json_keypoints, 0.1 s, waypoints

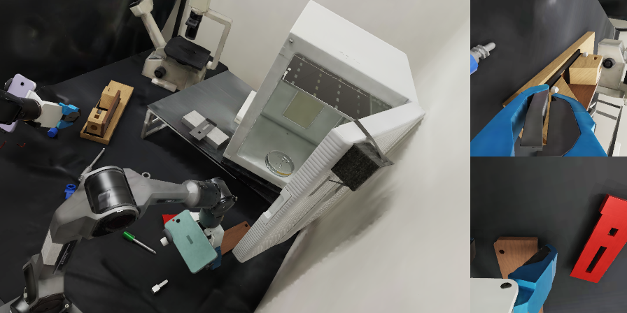R 354 -475 29, 15 -7 -99, 38 92 -1, 89. L 421 129 74, 79 20 -58, 56 14 81, 0. Camera -174 -509 867, 74 13 -66, 47 -80 37
{"right": {"points": [335.9, -466.5, 147.0, 333.4, -525.8, 29.2, 375.2, -424.6, 28.2]}, "left": {"points": [326.6, 104.8, 143.3, 427.0, 130.2, 81.9, 415.7, 127.3, 65.6]}}

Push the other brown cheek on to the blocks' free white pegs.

{"right": {"points": [337.5, -465.4, 130.7, 335.5, -525.9, 13.4, 379.0, -424.8, 12.2]}, "left": {"points": [326.4, 105.3, 144.0, 426.9, 130.7, 82.7, 415.7, 127.7, 66.4]}}
